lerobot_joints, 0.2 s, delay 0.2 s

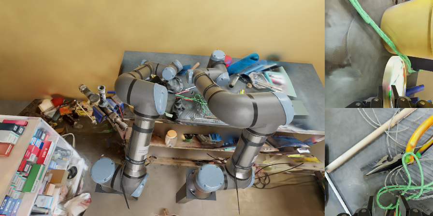R joints -81 -110 -101 -59 90 100, 594 -291 98, 0 0 -100, -100 2 0, 39. L joints -105 -134 -78 -91 129 134, 586 130 42, -25 71 -66, -22 62 75, 15. Camera -167 -18 1088, 51 1 -86, 6 -100 2
{"right_j1.pos": -81.3, "right_j2.pos": -109.9, "right_j3.pos": -101.4, "right_j4.pos": -58.6, "right_j5.pos": 90.0, "right_j6.pos": 100.0, "right_grip.pos": 45, "left_j1.pos": -104.7, "left_j2.pos": -133.7, "left_j3.pos": -77.9, "left_j4.pos": -91.2, "left_j5.pos": 128.5, "left_j6.pos": 133.5, "left_grip.pos": 18}

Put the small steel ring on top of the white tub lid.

{"right_j1.pos": -81.3, "right_j2.pos": -109.9, "right_j3.pos": -101.4, "right_j4.pos": -58.6, "right_j5.pos": 90.0, "right_j6.pos": 100.0, "right_grip.pos": 45, "left_j1.pos": -105.0, "left_j2.pos": -132.0, "left_j3.pos": -73.7, "left_j4.pos": -97.5, "left_j5.pos": 128.3, "left_j6.pos": 133.1, "left_grip.pos": 0}
